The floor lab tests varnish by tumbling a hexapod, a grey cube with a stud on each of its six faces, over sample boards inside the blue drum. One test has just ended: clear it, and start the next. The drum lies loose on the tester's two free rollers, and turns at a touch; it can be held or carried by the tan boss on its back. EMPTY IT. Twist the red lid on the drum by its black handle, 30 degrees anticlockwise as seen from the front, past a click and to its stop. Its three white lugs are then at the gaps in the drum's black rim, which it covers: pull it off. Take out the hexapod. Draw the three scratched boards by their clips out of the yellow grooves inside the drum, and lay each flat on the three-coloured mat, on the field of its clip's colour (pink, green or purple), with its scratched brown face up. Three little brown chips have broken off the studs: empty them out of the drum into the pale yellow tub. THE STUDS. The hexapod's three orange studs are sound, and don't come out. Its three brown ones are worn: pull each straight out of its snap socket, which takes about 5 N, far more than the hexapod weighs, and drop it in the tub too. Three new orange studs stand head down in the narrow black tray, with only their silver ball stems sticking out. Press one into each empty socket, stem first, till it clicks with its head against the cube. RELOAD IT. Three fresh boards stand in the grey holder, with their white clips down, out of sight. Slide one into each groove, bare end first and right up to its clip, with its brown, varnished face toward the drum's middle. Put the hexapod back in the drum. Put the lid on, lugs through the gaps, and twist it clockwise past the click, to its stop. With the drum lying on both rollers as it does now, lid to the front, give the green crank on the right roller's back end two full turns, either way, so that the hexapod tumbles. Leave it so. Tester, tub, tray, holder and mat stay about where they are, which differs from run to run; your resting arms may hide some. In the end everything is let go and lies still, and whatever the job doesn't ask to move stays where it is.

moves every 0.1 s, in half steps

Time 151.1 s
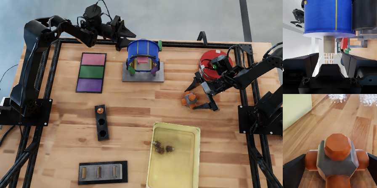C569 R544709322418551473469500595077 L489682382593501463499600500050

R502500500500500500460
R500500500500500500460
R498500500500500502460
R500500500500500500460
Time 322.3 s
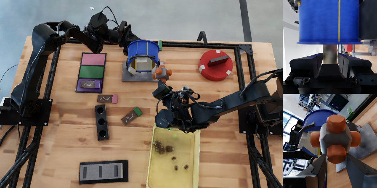C569 R511678331466524591552585497025 L497682377593495464505600500030

R460496485501500540490
R453502488501500538490
R451508492502500534490
R462508495501500522490
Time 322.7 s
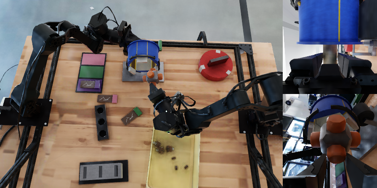C569 R502679328460514591529596498025 L497682377593495464505600500030

R470506498502502516490
R474508501500502514490
R476508501500500512490
R480504501501500510490
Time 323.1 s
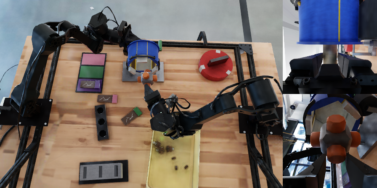C569 R497681328460510591521598499025 L497682377593495464505600500030

R484504500501500508490
R488502500499500506490
R490502501499500506490
R490504499
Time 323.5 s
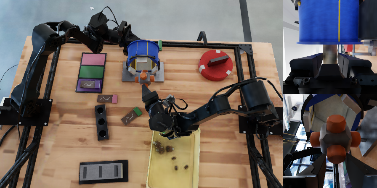C569 R495682328460508591517598499025 L497682377593495464505600500030

R490504501501500506490
R488502500
R492502499
R496498499
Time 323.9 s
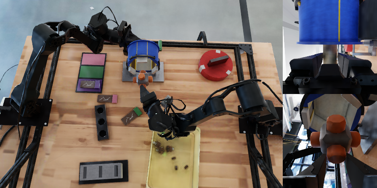C569 R493683328460507591515599499025 L497682377593495464505600500030

hold
hold
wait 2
R500500530500504502490
R498502560502508500490
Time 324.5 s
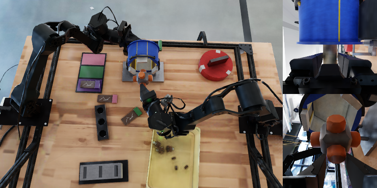C569 R493683332462507592515599499025 L497682377593495464505600500030

R499502552502508500490
R499500538
R501500540
R504500551
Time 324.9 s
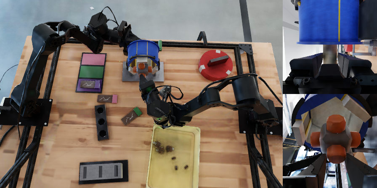C569 R493683341464506593514599499025 L497682377593495464505600500030

R504498549
R502500549502500498490
R502500551
R504504535
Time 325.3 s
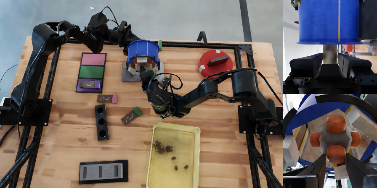C569 R493683351464506593515599499025 L497682377593495464505600500030

R504512519
R501510504
R500504502
R500500500500500500516
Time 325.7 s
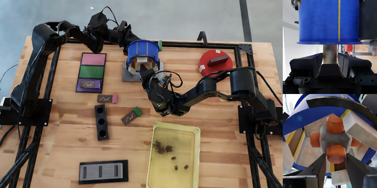C569 R494685352464506593515599499025 L497682377593495464505600500030

R500500500500500500516
R500500500500500500514
hold
hold
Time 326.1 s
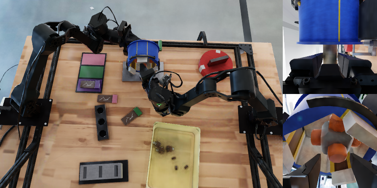C569 R494685352464506593515599499039 L497682377593495464505600500030

hold
hold
R504502470
R506502440498500498500
R506504440
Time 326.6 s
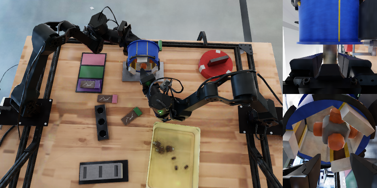C569 R494685345463506593515599499039 L497682377593495464505600500030

R523506461495502489500
R540508471492504483500
R558510489489506476500
R569512509485506472500
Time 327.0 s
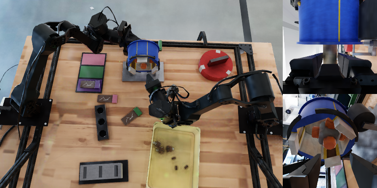C569 R502685341467516593527596493039 L497682377593495464505600500030

R549506514490504481500
R547506514490504481500
R558508519487506478500
R550506518488506482500
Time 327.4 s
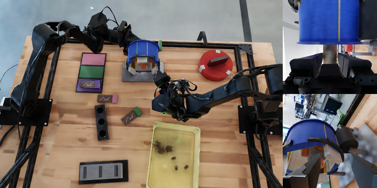C569 R513686344475528593540590484039 L497682377593495464505600500030

R552510517486506480500
R562506520483508478500
R549508514484506484500
R549510514482506484500
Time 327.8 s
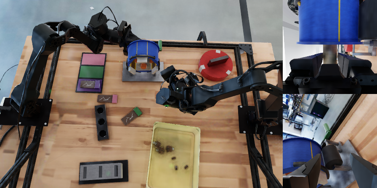C569 R523687347483540590549583473039 L497682377593495464505600500030

R558508519478508481500
R546504516484508486500
R547506514484510486500
R554506517478512483500
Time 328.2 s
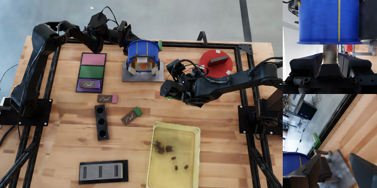C569 R533688351494553585555573459039 L497682377593495464505600500030

R570508523472516480500
R570508521470516480500
R566506522470518484500
R566508520470518484500
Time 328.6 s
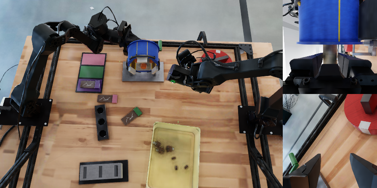C569 R547689355512569572557555438039 L497682377593495464505600500030

R564506520471520486500
R564506520471520486500
R562504520471522486500
R562506518470522486500
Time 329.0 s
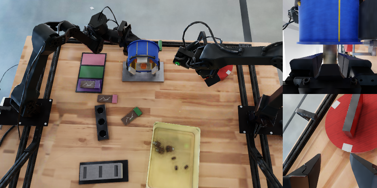C569 R560690359528579554550536421039 L497682377593495464505600500030

R562506518469522488500
R560506516471522490500
R535504508483514494500
R529504508485512494500
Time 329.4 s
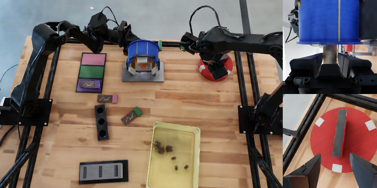C569 R569690361539585536540520410039 L497682377593495464505600500030

R533504508483514494500
R537502511483516494500
R522502505491508495500
R516502504492506497500
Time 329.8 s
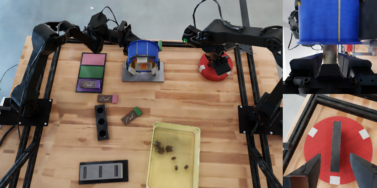C569 R575690363544586525533510406039 L497682377593495464505600500030

R518502504490508497500
R517502506490508497500
R516502502492506497500
R512502502494504497500
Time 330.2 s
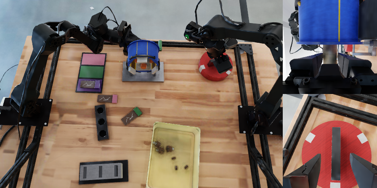C569 R578691364547587518528505404039 L497682377593495464505600500030

R510502503494504499500
R510502501494504497500
R510502501494504497500
R510502503496504498500
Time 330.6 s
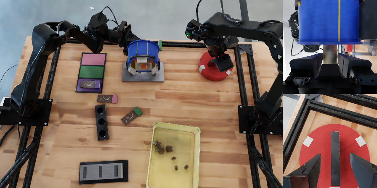C569 R580691364548586514526501403039 L497682377593495464505600500030

R506500503
R502500500
hold
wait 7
R500522500
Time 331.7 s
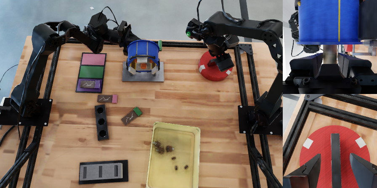C569 R580691364549586513525500403039 L497682377593495464505600500030

R498544500
R500548500
R500540500
R500522500
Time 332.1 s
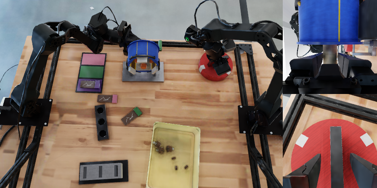C569 R580699364549586513525500403039 L497682377593495464505600500030

R500508500
R500500500498500500460
R500500500498500500460
R500498500500500502474
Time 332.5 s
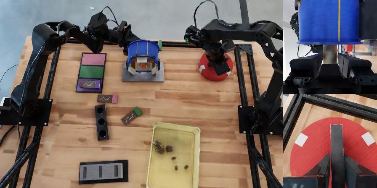C569 R580700364549586512525499403014 L497682377593495464505600500030

R502498500500500500487
R502500500500500500487
R500500500500500500487
R489462489498494500490
R480422479498486500490
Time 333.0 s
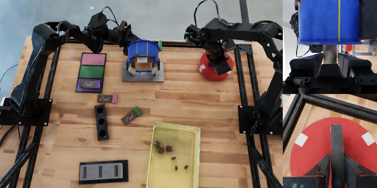C569 R579696363548587513527499404014 L497682377593495464505600500030

R458418462498474498490
R446438451498464498490
R449464453497458496490
R460480467497458496490
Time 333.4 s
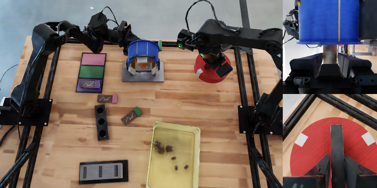C569 R569685355546586522550496414014 L497682377593495464505600500030

R469490476497460494490
R470494480499460494490
R472496480499460494490
R472498480499458492490
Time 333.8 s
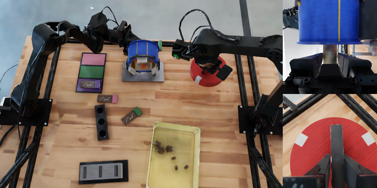C569 R564683350541585532572491431014 L497682377593495464505600500030

R472498480499458492490
R472498480499460492490
R470496480499460490490
R472496480501460490490
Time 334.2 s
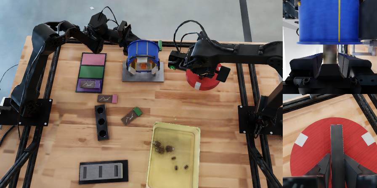C569 R558683346536583542588485454014 L497682377593495464505600500030

R470496480501460490490
R472496480502460488490
R470496480502460488490
R470496482502460486490
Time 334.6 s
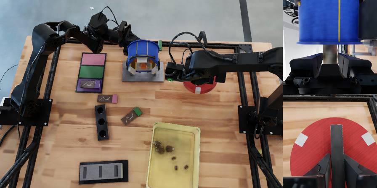C569 R552683342529581551596478481014 L497682377593495464505600500030

R470496480504462486490
R470496480504462486490
R470498480504462486490
R470498480504462486490
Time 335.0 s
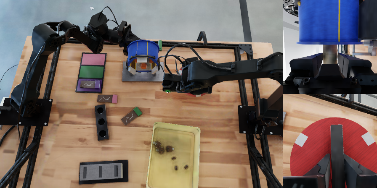C569 R546682339522577559595469506014 L497682377593495464505600500030

R470496480506462485490
R470496480506462485490
R468496480506462485490
R468496480506462483490
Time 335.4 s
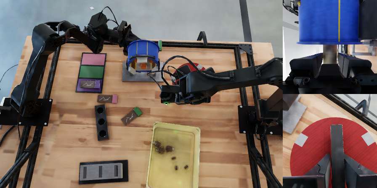C569 R540682335513574566586458530014 L497682377593495464505600500030

R468496480508464483490
R468494480510464483490
R468496480510464483490
R468496480510464481490
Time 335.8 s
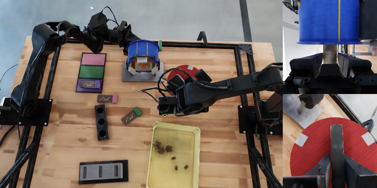C569 R534681330504569572570446547014 L497682377593495464505600500030

R468496480510464481490
R467494478510466481490
R467494478512466481490
R466494480512466481490
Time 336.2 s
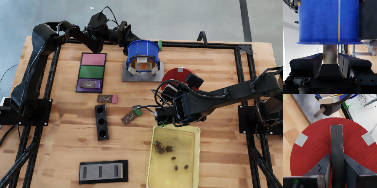C569 R528680326495564577549435558014 L497682377593495464505600500030

R466496480515466480490
R466494480515466480490
R468494484515468480490
R467494488515468480490
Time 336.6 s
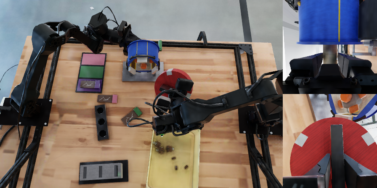C569 R521680323485559580524424560014 L497682377593495464505600500030

R469496494517468480490
R468498496519468480490
R470498500519470480490
R469498504519470478490
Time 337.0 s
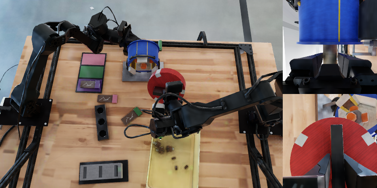C569 R515680322475552581500416554014 L497682377593495464505600500030

R471498506521470478490
R471498508521472478490
R471498508523474479490
R471496508523474479490
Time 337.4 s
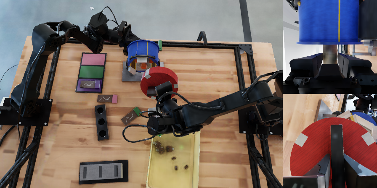C569 R508680324466546582477411540014 L497682377593495464505600500030

R471500506523474477490
R469498506525474477490
R469498508525474479490
R469498508525476479490
